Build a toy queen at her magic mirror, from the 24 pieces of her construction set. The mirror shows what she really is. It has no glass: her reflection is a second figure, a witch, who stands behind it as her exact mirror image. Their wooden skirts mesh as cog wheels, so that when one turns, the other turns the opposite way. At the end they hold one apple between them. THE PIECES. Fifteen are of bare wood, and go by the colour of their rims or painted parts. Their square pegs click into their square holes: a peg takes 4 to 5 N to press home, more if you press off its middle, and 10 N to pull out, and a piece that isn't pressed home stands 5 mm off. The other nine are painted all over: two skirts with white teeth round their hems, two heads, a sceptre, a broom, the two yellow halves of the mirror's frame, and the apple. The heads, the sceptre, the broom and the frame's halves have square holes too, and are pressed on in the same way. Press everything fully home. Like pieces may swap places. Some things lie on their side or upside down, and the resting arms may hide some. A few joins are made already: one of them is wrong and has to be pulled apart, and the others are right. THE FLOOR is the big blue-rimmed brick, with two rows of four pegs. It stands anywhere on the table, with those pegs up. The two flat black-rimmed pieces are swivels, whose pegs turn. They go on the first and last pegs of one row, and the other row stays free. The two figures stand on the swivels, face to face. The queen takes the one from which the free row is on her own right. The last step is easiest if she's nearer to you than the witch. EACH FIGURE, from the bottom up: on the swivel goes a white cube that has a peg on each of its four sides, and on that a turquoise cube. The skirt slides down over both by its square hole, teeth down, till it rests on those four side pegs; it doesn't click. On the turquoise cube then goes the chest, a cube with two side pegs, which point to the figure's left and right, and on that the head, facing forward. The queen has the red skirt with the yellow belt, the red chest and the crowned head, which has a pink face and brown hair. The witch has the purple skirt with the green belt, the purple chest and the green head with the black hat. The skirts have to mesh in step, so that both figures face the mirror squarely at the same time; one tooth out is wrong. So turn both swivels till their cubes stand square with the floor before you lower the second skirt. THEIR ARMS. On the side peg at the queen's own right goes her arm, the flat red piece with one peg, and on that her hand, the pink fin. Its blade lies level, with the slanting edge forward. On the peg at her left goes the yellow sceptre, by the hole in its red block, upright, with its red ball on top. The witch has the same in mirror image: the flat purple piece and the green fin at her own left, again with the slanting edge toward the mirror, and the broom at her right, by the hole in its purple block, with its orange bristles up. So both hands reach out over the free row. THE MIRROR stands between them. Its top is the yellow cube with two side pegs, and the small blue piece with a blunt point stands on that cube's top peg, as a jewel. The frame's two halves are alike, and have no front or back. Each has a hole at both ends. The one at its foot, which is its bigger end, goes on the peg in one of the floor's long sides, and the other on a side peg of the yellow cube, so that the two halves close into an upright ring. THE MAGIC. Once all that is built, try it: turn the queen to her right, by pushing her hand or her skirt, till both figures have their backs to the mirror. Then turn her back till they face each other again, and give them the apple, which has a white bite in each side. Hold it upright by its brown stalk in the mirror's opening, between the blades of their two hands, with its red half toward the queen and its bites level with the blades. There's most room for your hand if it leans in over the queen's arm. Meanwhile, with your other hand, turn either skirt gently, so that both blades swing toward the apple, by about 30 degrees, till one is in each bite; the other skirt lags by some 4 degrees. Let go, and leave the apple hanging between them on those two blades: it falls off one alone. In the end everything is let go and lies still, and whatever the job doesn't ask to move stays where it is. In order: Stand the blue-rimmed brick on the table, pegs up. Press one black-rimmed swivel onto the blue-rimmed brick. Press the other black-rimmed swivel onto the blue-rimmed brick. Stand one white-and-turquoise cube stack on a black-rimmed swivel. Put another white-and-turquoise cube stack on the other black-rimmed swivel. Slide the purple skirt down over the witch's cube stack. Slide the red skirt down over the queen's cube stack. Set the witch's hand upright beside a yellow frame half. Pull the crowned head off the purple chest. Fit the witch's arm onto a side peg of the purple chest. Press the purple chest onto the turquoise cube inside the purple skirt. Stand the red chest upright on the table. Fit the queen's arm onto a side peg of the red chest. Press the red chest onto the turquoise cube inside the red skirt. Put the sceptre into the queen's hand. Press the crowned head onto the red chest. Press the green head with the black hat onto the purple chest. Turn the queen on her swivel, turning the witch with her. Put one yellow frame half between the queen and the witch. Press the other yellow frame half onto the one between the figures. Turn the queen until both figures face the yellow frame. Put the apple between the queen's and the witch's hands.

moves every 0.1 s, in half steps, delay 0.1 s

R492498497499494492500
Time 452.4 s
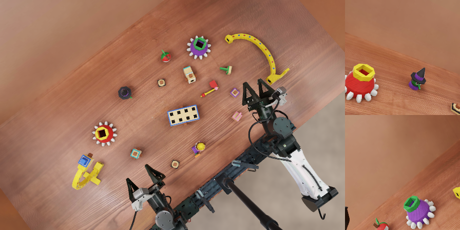C584 R572768308464499593571564528092 L466770226442508581573460556091

R482494494499490482500
R469502488499480466500
R459502484500472454500
R446500475502458446500
R435498472504450440500
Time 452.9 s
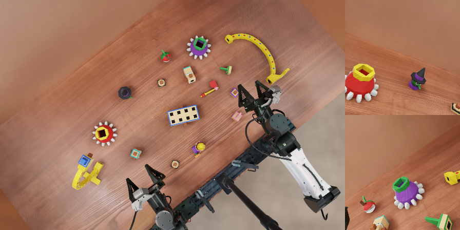C584 R568776306457516589582549531092 L466770226442508581573460556091

R428502469508442438500
R423506468508436438500
R423510468510430442500
R421510469510426445500
R419510467511422450500
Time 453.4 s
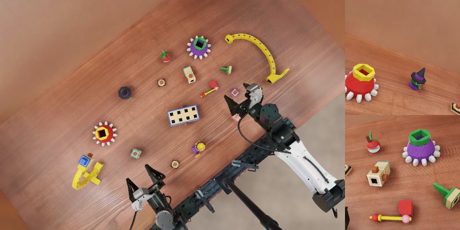C584 R556786301440544567578516560092 L466770226442508581573460556091

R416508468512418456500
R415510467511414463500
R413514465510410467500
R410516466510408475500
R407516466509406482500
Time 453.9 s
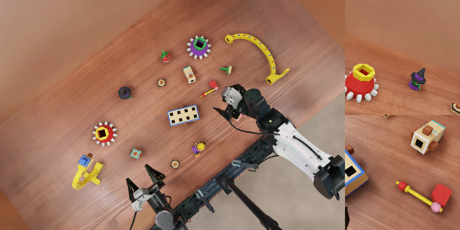C584 R544797295432567530541500591092 L466770226442508581573460556091

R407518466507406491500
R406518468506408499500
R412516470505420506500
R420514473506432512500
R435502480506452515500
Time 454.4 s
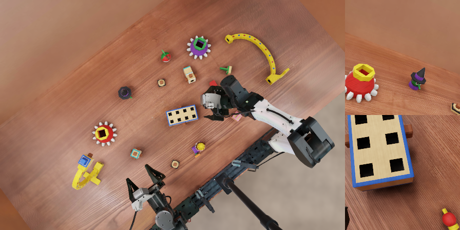C584 R531808288434574492491503600092 L466770226442508581573460556091

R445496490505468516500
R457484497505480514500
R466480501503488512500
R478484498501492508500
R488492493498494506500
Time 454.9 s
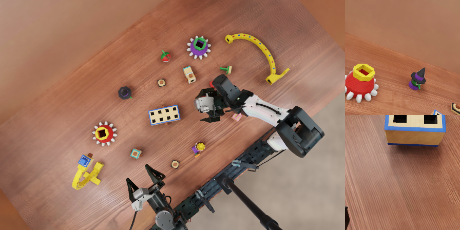C584 R527810286433572485479502598092 L466770226442508581573460556091

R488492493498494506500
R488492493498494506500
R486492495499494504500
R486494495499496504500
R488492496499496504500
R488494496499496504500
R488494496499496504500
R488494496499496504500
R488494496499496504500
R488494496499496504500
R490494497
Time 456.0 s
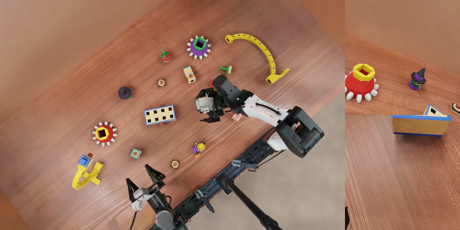C584 R526810286432572484478501598092 L466770226442508581573460556091

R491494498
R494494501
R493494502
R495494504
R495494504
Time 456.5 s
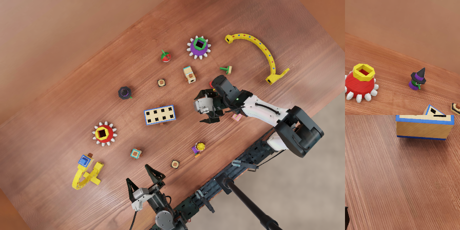C584 R526810285432571482477502597092 L466770226442508581573460556091

R495494504
R495494504
R495494504
R495494504
R494494505
R496496505
R496496505
R496496505
R496496505
R471488511503502502500
R447478517505502504500
R412476518503506502500
R395482517502512501500
R397494511498516499500
R407502509496518495500
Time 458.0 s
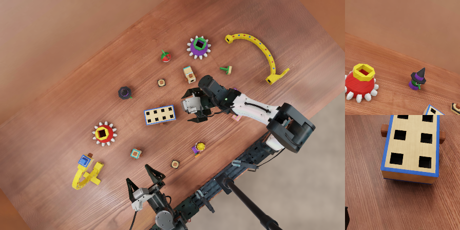C584 R508806285429568482474498597092 L466770226442508581573460556091

R433510511496518495500
R453512514498516496500
R478510516498514496500
R491506515501510496500
R503508510501508496500
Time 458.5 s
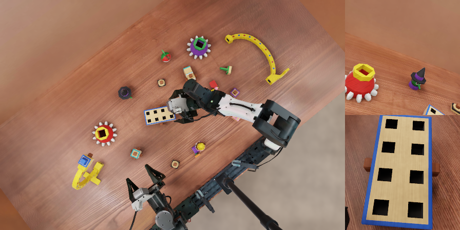C584 R499808285429569484478501598092 L466770226442508581573460556091

R511514506499508494500
R510516503499506494500
R510516503499506494500
R510516503501506493500
R510516503501506493500
R510516503499506494500
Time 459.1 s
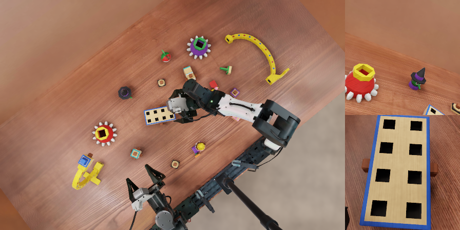C584 R499807285429569484479501598092 L466770226442508581573460556091

R512516504499506494500
R512516504499506494500
R512516504499506494500
R512516504499506494500
R512516504498506493500
R513516503498506493500
R513516503499506494500
R513516503499506494500
R513516503499504494500
R512516501499504494500
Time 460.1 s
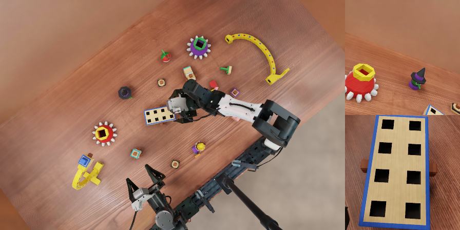C584 R499808285429569485480501598092 L466770226442508581573460556091

R512514501499504494500
R512514501499504494500
R512514501499504494500
R512514501499504494500
R512514501499504494500
R512514501499504494500
R509510502
R504506501
R504506501
R504504501
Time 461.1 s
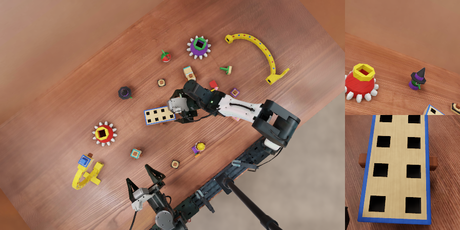C584 R500809286430570486481501598092 L466770226442508581573460556091

R483504499502500501500
R461506498502500504500
R445520493
R435526492
R437522496501502506500
R447518499
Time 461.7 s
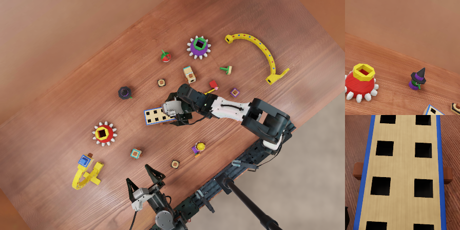C584 R493816282431571485480501598092 L466770226442508581573460556091

R461502505
R470490509504502505500
R485490506502502504500
R496498502502500501500
hold
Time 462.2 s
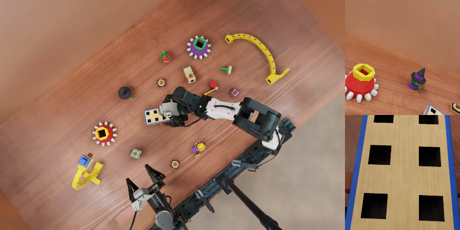C584 R491819282431571485481502598092 L466770226442508581573460556091

hold
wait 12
R497498500500500500460
R497498500500500500460
R497498500500500500460
R497498500500500500460
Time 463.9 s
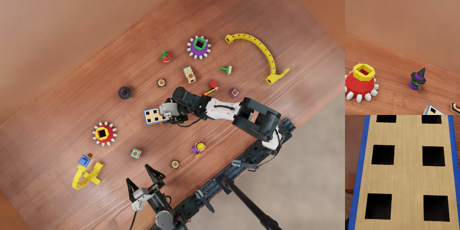C584 R491819282431571485481502598063 L466770226442508581573460556091

R497498500500500500460
R497498500500500500460
hold
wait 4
R488464506502500507490 L502482507508506493500
R477428510505502514490 L502462514515512487500
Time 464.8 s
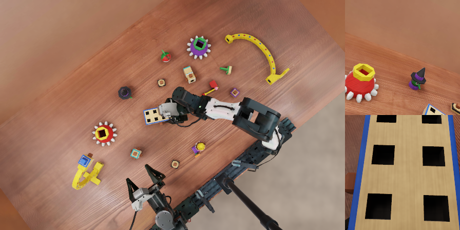C584 R491819282432571485481502598063 L466770226442508581572460556091

R484418501496506515490 L504448528526522472500
R495408491488510519490 L514432541535534464500
R490384480472520526490 L521422554542546452500
R492376468457526532490 L526420561543556442500
R494374455439528536490 L528422565539562434500
